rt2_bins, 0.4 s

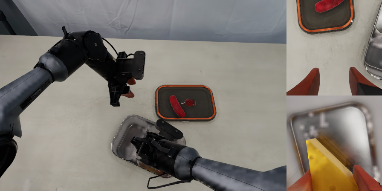R 198 -34 32, 15 -8 -99, -53 -85 -1, 46. L 375 56 151, 10 -38 -92, -99 4 -12, 37. Camera 64 2 648, 50 2 -86, 5 -100 0

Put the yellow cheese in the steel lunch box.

0 128 128 129 128 128 128 151 128 128 128 128 128 128 158
